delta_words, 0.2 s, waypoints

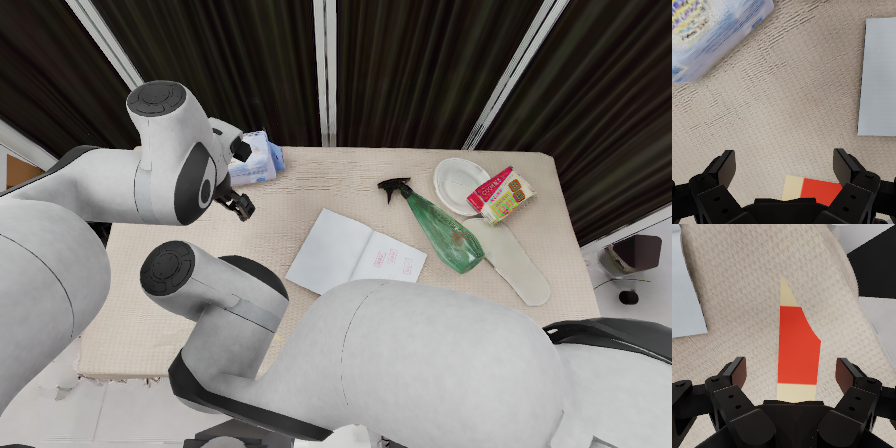R -200 736 117, -1 100 0, -56 -1 -83, 79. L -229 671 322, -3 100 3, 89 4 -45, 85. Camera 862, 0 92 39, 100 0 0

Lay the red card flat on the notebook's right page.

R left 14 down 22 away 5 cw 1 L left 2 down 4 away 2 tipleft 1
